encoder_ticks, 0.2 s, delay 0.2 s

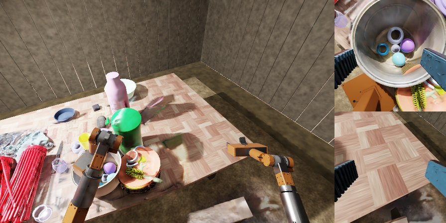R joints 110 -78 -87 -78 15 52 -9, 599 -392 130, 74 0 -68, 2 -100 3, 88. L joints -100 -106 118 -111 38 124 -72, 416 329 227, 15 35 -92, 90 -44 -2, 87. Torso joints 229. Base. Camera 58 2 885, 73 0 -68, 1 -100 0
3303,1161,1059,1163,2221,2635,1949,88,910,847,3393,781,2484,3461,1234,87,229,0,0,2048

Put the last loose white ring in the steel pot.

done
